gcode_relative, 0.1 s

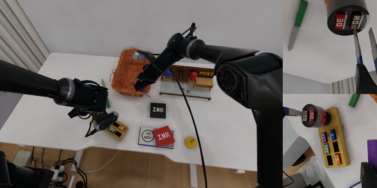R 363 12 187, -24 58 -78, 68 -47 -56, 13. L 266 201 168, 36 43 -83, -73 68 3, 22. Camera -1 -35 681, 55 6 -83, 10 -99 0

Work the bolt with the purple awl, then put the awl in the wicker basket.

T1 G91 G1 X0.0 Y0.0 Z0.0 A0.0 B0.0 C0.0 S0.0
T2 G91 G1 X0.3 Y0.2 Z0.0 A0.0 B0.0 C0.0 S19.7
